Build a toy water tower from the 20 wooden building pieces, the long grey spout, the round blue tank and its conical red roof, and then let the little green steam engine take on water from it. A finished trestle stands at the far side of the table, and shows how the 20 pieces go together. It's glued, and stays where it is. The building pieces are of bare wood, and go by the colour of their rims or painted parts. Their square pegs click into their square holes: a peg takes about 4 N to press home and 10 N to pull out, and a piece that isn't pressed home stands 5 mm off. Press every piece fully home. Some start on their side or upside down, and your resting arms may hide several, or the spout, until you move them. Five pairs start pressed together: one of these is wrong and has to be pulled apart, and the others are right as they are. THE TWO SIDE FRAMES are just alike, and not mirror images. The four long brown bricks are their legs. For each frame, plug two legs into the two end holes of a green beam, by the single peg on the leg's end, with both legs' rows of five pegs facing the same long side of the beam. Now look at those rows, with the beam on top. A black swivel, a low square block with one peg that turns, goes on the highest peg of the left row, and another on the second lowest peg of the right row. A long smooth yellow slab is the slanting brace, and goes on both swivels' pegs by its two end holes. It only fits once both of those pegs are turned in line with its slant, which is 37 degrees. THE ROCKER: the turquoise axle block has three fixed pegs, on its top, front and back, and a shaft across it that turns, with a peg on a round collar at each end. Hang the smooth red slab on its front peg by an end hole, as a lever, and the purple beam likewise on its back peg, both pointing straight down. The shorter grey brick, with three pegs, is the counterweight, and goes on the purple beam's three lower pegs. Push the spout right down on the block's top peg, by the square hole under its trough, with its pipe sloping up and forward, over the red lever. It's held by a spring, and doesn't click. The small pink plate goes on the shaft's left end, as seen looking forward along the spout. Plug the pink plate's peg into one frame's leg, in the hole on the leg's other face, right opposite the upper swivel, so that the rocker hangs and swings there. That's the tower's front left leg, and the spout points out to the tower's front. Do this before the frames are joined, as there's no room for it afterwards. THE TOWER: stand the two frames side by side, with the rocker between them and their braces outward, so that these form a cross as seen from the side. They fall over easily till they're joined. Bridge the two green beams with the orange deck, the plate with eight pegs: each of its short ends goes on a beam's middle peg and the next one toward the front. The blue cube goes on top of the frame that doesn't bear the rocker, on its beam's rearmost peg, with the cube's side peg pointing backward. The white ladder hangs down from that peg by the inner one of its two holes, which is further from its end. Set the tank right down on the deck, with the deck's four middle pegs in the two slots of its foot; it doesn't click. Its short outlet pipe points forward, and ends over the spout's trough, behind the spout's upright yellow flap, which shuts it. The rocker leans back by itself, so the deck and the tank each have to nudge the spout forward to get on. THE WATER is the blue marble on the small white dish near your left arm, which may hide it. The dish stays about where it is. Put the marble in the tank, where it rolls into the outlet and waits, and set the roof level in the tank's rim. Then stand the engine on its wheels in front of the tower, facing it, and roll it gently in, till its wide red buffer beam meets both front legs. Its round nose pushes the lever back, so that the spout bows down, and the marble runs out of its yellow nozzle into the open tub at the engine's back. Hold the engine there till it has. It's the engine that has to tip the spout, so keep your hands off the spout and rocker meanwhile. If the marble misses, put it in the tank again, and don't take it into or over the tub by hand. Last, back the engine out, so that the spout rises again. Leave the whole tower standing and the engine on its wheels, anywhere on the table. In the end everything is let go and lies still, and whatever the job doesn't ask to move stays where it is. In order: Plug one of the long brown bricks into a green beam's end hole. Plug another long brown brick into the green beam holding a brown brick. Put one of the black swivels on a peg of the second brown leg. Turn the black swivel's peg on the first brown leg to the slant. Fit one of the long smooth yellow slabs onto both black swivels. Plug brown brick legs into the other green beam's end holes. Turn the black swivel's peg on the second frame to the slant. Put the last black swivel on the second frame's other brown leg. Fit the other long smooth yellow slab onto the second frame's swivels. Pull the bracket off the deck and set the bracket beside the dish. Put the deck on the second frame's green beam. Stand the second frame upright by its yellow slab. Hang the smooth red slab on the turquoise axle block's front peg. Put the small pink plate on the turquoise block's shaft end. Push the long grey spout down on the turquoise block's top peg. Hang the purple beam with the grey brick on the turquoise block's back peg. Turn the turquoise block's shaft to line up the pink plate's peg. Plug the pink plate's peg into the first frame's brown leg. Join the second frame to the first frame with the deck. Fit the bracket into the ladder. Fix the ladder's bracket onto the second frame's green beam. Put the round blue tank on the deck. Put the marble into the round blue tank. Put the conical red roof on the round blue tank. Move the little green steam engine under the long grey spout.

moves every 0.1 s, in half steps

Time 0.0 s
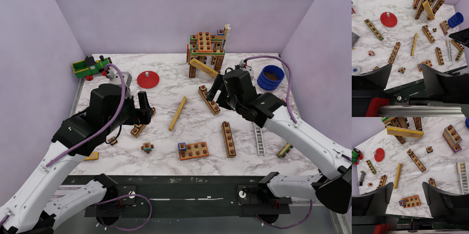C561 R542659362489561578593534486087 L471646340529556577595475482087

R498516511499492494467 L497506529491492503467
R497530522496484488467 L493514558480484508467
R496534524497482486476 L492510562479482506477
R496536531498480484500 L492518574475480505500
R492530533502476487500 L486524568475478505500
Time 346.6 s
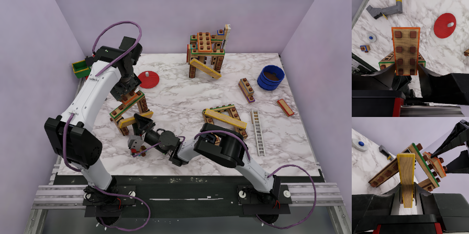C561 R455685351415485550540419544031 L451662366466588534570499572063

L500508500501496506490
L499504504504496505490
L499502504504496505490
L498502503504496505490
L499502502502496504490
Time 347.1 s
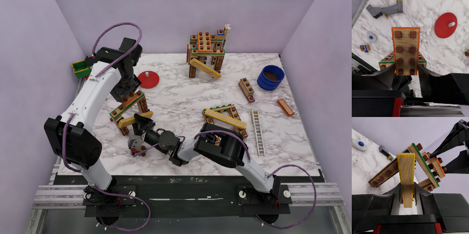C561 R455685351415485551540420544031 L451662366466588534570499572063

L499502502502496504490
L499502502502496504490
L499502502501496506490
hold
hold
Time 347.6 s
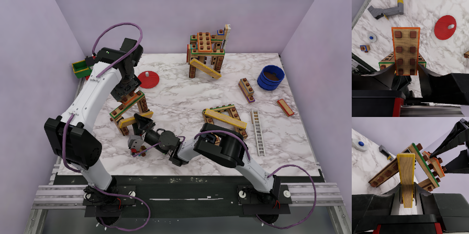C561 R455685351415485551540420544031 L451662366464587535568499573063

R492500487501496498490 L504508505498500499490
R485500476502492497490 L508516510498500496490
R483500472504490498490 L509514516501500496490
R483498475504490498490 L509512518502498497490
R483498472504490498490 L510512521
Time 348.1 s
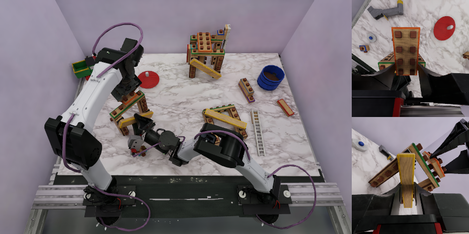C561 R455685351415485551540420544031 L451662367464586536568498573063

R481498468504488498490 L511510524505496496490
R480498465504486498490 L511510527505498496490
R477498463505486496490 L513508530508496496490
R483498472504488498490 L511510524504498498490
R487498479504492498490 L509512518501500498490
R491500484501494498490 L508514513497500498490
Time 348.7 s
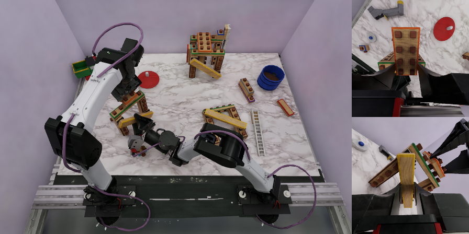C561 R455685351415485551540420544031 L451662367463586535568498574063

R492500490501496498490 L507514507
R494500491 L507516507494500498490
R496500495501498498490 L506516502493502500490
R500500500501500498490 L505518496490502501490
R503502507498502499490 L501520491487502501490
R503502507 L501520491487502501490
L503518492487502501490
L502516494490502501490
L502514494490502501490
L502512494491502499490
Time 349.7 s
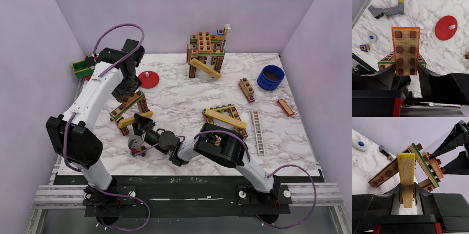C561 R455685351415485551540420544031 L451663367463586534568500574063

L502510494491502499490
L502510494491502499490
L502506494494502498490
L502506494494502498490
L503506495494502498490
L503506495
L505506496
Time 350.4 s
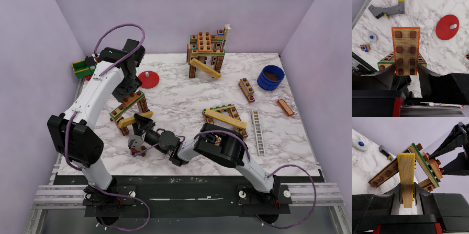C561 R455685351415485550540420544031 L451664367463587533568501574063

L503504495
L503504495
L503504495
L503504495
L503504495
L503504495
L502504497
L501532484487500498490
L497560472477500499490
L497560472476500501490
L499574461468500501490
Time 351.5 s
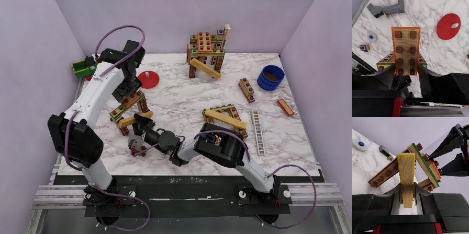C561 R455685351415485550540420544031 L451665367463587532568502573063

L502584451460502502490
L502582451460502502490
L500582452461502501490
L500580452461502501490
L500580452461502501490
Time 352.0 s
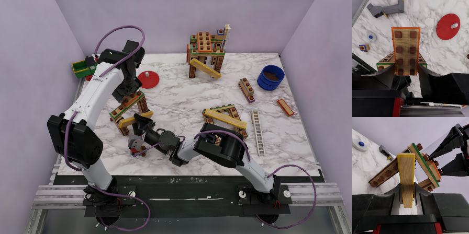C561 R455685351415485550540420544031 L451665367463587533568501573063

L500580452460502502490
L500580452460502502490
L500548471477500502490
L498518489494500501490
L497498501504500501490
L496478509514498500490
L496482507512498501490
L496484507512498501490
L495488504507498500490
L499492502506498499490
L499492502506498499490
L496490502507498500490
L496490502507498500490
L496490502507498500490
L496490502507498500490
L496490502507498500490
L496490502507498500490
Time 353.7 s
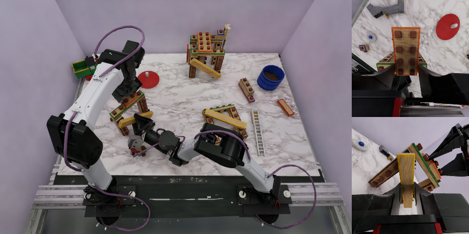C561 R455685351415485550540420544031 L451665367463587533568501573063

L499492502506498499490
L499492502
L499492502
L499492502
L499492502504500501520
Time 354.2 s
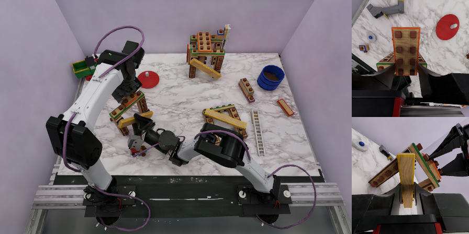C561 R455685351415485550540419544031 L451665367463587534568500573063

L501492503503500499520
L501494503503500499519
L498494506
L496494507
L496494507
L496494507
L496496507
L496494507
L496496507
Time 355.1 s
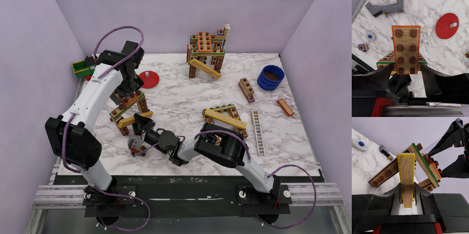C561 R455685351415485550540420544031 L451665366465587534568499573082

L496496507
L497498505
L498498503
hold
hold
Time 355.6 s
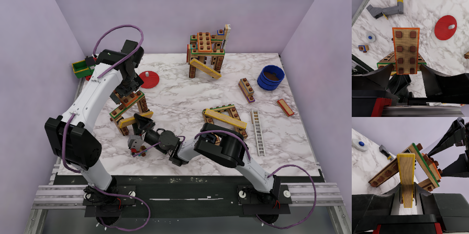C561 R455685351415485550540420544031 L451664367464586535568499573082

hold
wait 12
L500478500
L500454500502498501500
L501436498
L501434491
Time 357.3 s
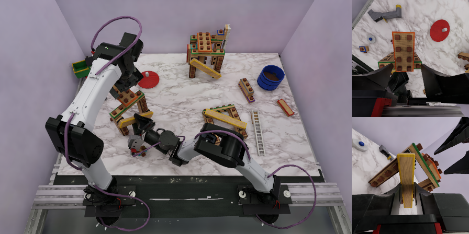C561 R455685351415485550540420544031 L451656369464585538568496573082

L471446483493500503500
L444458480491500503500
L423464478491500503500
L431472481491500503500
L453474483493504500500
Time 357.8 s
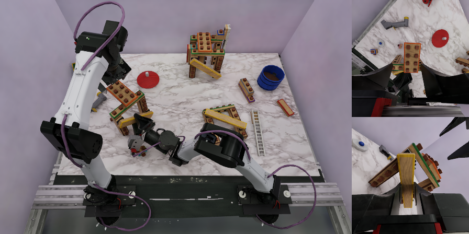C561 R455685351415485550540420544031 L441648369461585536565498576082

L473478482494508498500
R499478502 L486488486493508496500
R501456503 L492496487493506496500
R497442527500510500490 L501498488496506495500
R495430552502520501490 L506500492496506495500
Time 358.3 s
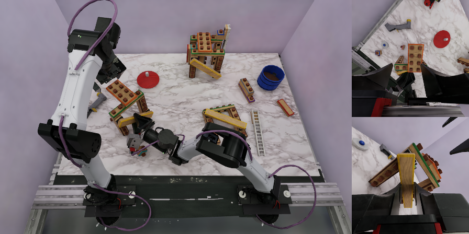C561 R454684352415489552538419546031 L437646368461585536566499575082

R494430578504532505490 L506500492496504495500
R501432599507542507490 L506500492498504496500
R510436583509536511490 L504500493
R513438585513538516490 L502498497
R512442583515538517490 L501498496
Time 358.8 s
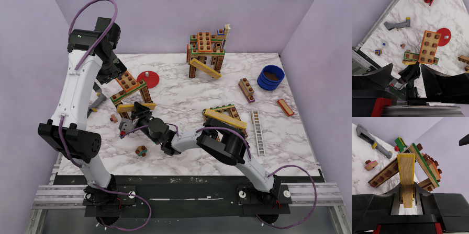C561 R454683366426496567541419541031 L438646367462586535568499574082

R508440568517532518490 L499498497
R512442565518532517490 L498498496
R520444564516532516490 L498498496
R520444568516532516490 L498498496
R518446553516526516490
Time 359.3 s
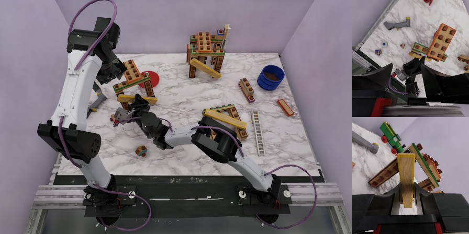C561 R454683378440495580548418531031 L438646367463586535568499573082

R517454540516520516490
R514460529514516514490
R511466524514512514490
R511470524516512513490
R512474522514512512490
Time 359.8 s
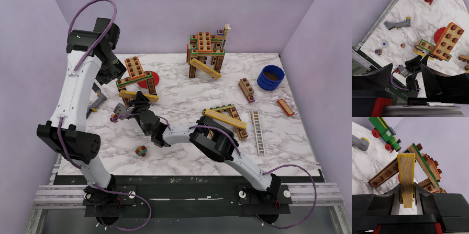C561 R456683382447493584552418526031 L438646366463586535568499573082

R513476523514512512490
R515480524513510509490
R515484524513510509490
R514484522513510509490
R514484519512508508490
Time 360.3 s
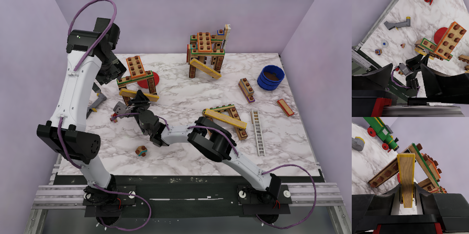C561 R456684384450491586554419523031 L438646366463586535568499573082

R515482517511506505490
R514482514511506505490
R514482514511506505490
R514482514511506505490
R513482513511506505490
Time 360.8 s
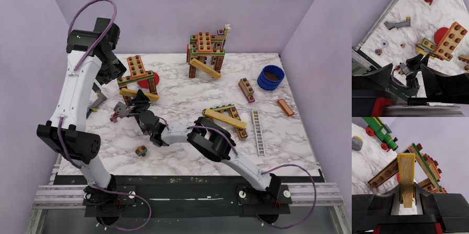C561 R456684384451490587555419522031 L438646366463586535568499573082

R511482512508504506490
R507482507507502504490
R500482500504500505490
R496482495504498505490
R491482492503496507490
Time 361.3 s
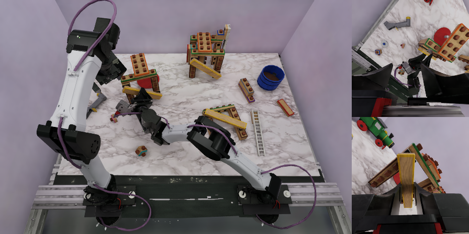C561 R459684387454488588554418518031 L438646367463586535568499573082

R489484491503496507490
R489484491503496507490
R491484492503496507490
R493484496503496507490
R495484497503498507490
R495484497501498506490
R495486497501498506490
R495490497
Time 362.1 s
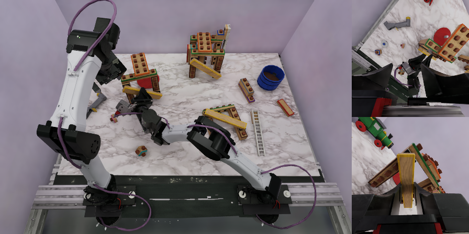C561 R459683387454487588555418517031 L438646367463586536568499573082

R495490497
R495490497
R495492497
R495494497
R497496498
R495496497
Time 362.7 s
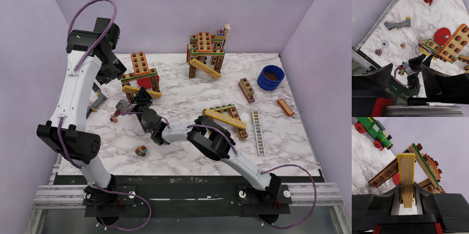C561 R459682387454486588556419517031 L438646367463586536568499573082

R494504494
R493510493
R492514490501498498490
R493516493
R494524494
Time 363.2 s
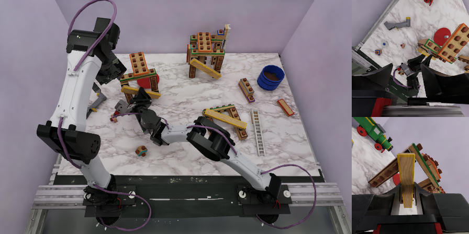C561 R458682386454485587557420517031 L438646367463586536568499573082

R496530495501498496490
R496534495
R496528495
R496524495
R498518496
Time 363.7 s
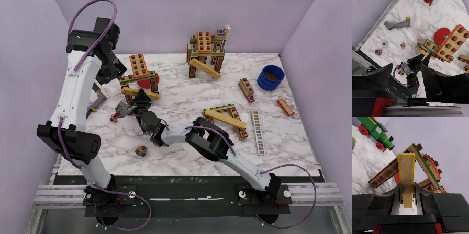C561 R457684386454485587557420517031 L438646367463586535568499573082

R498514496
R498516496
R498516499
R498516499
R498514499
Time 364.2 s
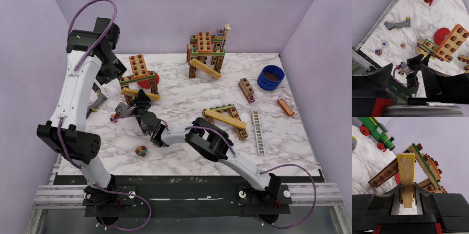C561 R457685385453485587557420517031 L438646367463586535568499573082

R500510500
R500510500
R500508500
R500508500
R500508500
R500508500
R500508500
R500508500
R500508500
R500508500
R500508500
R500508500
R500508500
R500508500
R500508500
R500508500
R500506500
R500506500498500499519
R500506500498500499519
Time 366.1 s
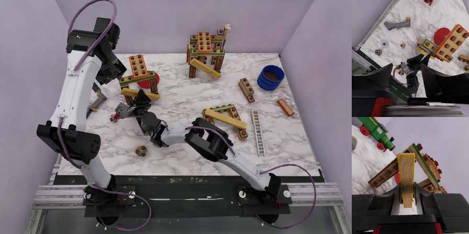C561 R457685385453485587556419516039 L438646367463586535568499573082

R500506500498500499518
R502508501
R502508501
R502508501
R502508501
R502508501
R502506501
R502506501
R502506501
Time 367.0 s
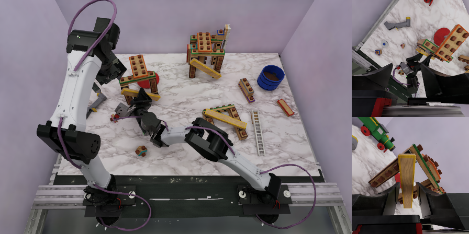C561 R457685385452484586556419516049 L438646367463586535568499573082

R502506501
R502506501
R502504501
hold
hold
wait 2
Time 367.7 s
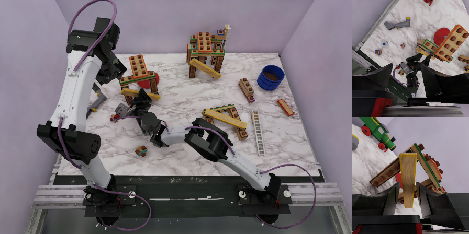C561 R457685385452485587556419517049 L438646367463586535568499573082

R512502472500500500505 L500500500500500500483
R520504444500500500505 L500500500500500500483
R527506427 L500498500502498501488
R538460432
R546426449
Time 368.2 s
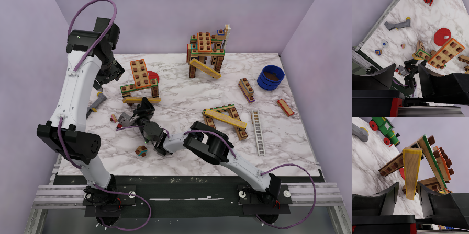C561 R460691376452490587553417519054 L438646367462586536568499574066

R557394466503500507500
R567366482507502512500 L511506498497506501500
R575350492509504516500 L519514496492512502500
R558364500509504518500 L517514497492510502500
R560370499511504517500 L523516498490516501500
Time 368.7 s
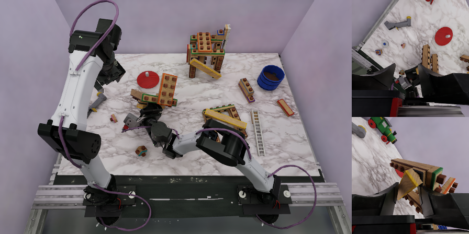C561 R469682370451493587550416522055 L438647366462586534568501573066

R548400503510504514500 L519514496492514502500
R565422522505506503500 L523516494489518502500
R575424543504508498500 L527520492487522501500
R590422560502510494500 L530522494486524500500
R578426552505510496500 L526520493488520499500
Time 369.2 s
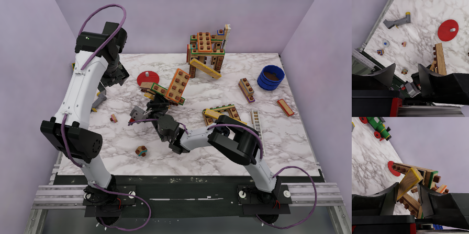C561 R478674375453495588550416522054 L441650366462587532573507567066

R572438558503510495500 L528518494487520498500
R565460558499508490500 L532520492487522498500
R563480564494506484500 L534522492485524497500
R546482547496500485500 L533520491486522496500
R556486554494504484500 L531520489486522496500
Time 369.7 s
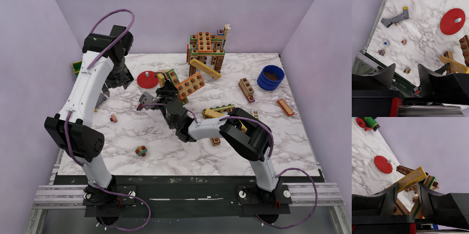C561 R487670385456498590549416522055 L444653365464588529579512560066

R572492565492508480500 L531522489485522497500
R588496578489514476500 L535524487483526496500
R582498569491514477500 L533520491486522496500
R590504567488516475500 L531522489486522496500
R590508560485514476500 L531522489485522497500
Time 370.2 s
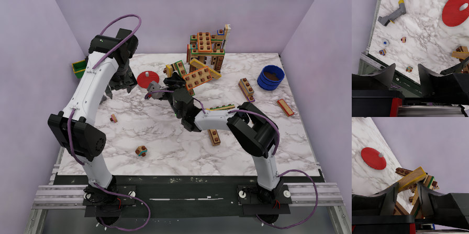C561 R495670395458504591546415525055 L447657364465590526584517552066

R599514564482514473500 L533524486483524496500
R593514555485516476500 L531520489486522496500
R600518555482518476500 L530520487486522496500
R600522548481516475500 L530520487486522496500
R593504545483510482500 L534522484483524496500
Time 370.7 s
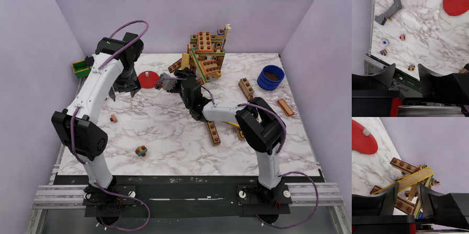C561 R508674405466517593540413530055 L450660362467591523588521543066

R577496536486508486500 L530518487486522496500
R593500538486510486500 L529520486483522496500
R613504544484516484500 L528520483483522496500
R634510551479522484500 L531522482483524496500
R634510548482524483500 L528520483483520496500
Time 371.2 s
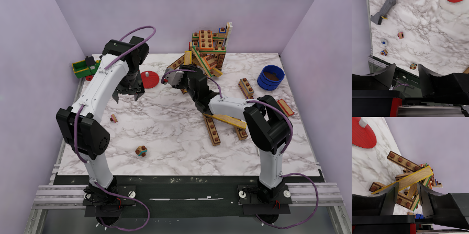C561 R514673410463524590537415538055 L453663361468592520591525532066

R648516545481528482500 L529520481483522496500
R653522537477528480500 L528520483483522496500
R639524530482528481500 L525516483486520496500
R664528535478534478500 L527516482486520496500
R664526535482538476500 L522512486489516495500
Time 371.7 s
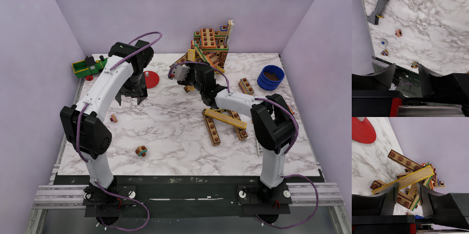C561 R518673412459531586536419546055 L455666359468593517593527523066

R660526534485540476500 L521510487490512493500
R658526533489544473500 L518506491492510494500
R655526531491546474500 L517504489493508493500
R652526531493546474500 L516504491494506494500
R652526531493544474500 L516502491494506494500
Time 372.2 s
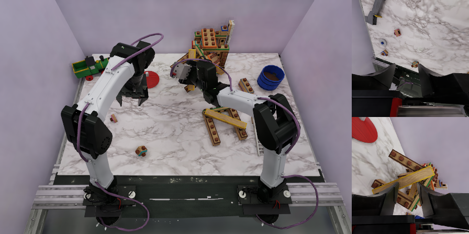C561 R519673412458533584535420549055 L456667359470594516594527520066

R652526531493544474500 L513502492496506495500
R652526531493544474500 L510502492495504497500
R652526531493544474500 L503500495
R652526531493544474500
R652526531493544474500
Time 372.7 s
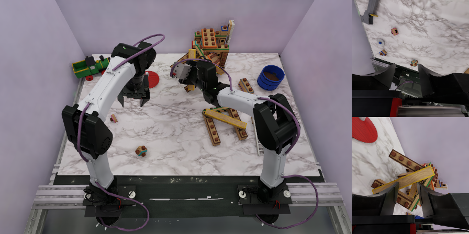C561 R519673412458533584535420549055 L458667358472595515595525518066

R652526531493544474500 L497498498
R652526531493544474500 L497498498
R500500500500500500500 L500500500
hold
R508500503
R511502505
R511502505
R511500505
R507496497 L488494499
R504492491 L475492498
R499486483 L466490497
